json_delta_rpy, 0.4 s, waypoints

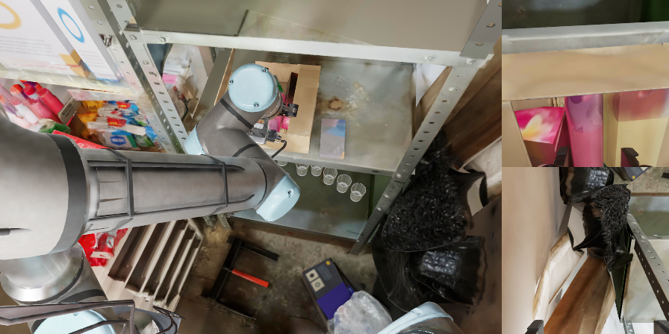R 375 -373 421, 47 0 -88, 1 100 0, 88. L 584 121 83, 53 4 -85, 5 100 8, 47. Camera 66 -5 744, 46 19 -87, 21 -97 -10

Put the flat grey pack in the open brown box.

{"left": {"position": {"x": -38.6, "y": -102.9, "z": 45.3}, "rotation": {"roll": -2.7, "pitch": -6.5, "yaw": 3.9}, "grip": 0.52}}
